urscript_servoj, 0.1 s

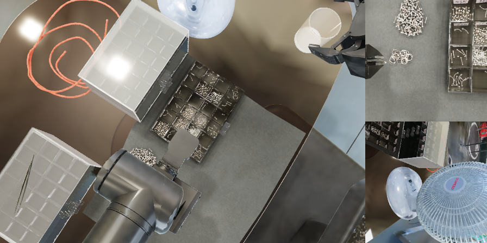R joints 81 -23 -23 -136 -26 4 5, 196 -349 234, 82 10 -56, 14 -99 4, 105. L joints -57 25 -108 -102 50 70 -2, 275 92 49, 0 0 -100, -100 0 0, 1. Camera 234 52 976, 9 -13 -99, -84 -55 0
servoj([1.4125, -0.4003, -0.3974, -2.3801, -0.4619, 0.0726, 0.0787]) # right
rq_move(0) # right
servoj([-0.9907, 0.4440, -1.8814, -1.7885, 0.8793, 1.2192, -0.0286]) # left
rq_move(253) # left

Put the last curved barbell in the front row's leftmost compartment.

servoj([-0.9480, 0.3634, -1.8319, -1.7417, 0.9111, 1.2690, 0.0128]) # left
rq_move(255) # left
